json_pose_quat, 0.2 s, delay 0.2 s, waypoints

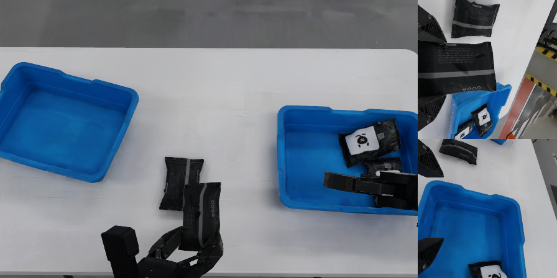R 423 -254 147, 43 48 -77, 18 -88 -44, 86. L 316 3 113, 73 -46 -50, -19 -84 50, 75. Camera 129 -21 845, 46 2 -89, 5 -100 0
{"right": {"position": [0.423, -0.254, 0.147], "rotation": [0.244, -0.940, -0.036, -0.237], "gripper": 0.086}, "left": {"position": [0.316, 0.003, 0.113], "rotation": [0.278, 0.866, 0.023, 0.416], "gripper": 0.075}}

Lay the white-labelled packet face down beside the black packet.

{"right": {"position": [0.426, -0.307, 0.119], "rotation": [0.096, -0.970, -0.028, -0.222]}, "left": {"position": [0.297, 0.011, 0.089], "rotation": [0.161, 0.917, -0.009, 0.364], "gripper": 0.034}}
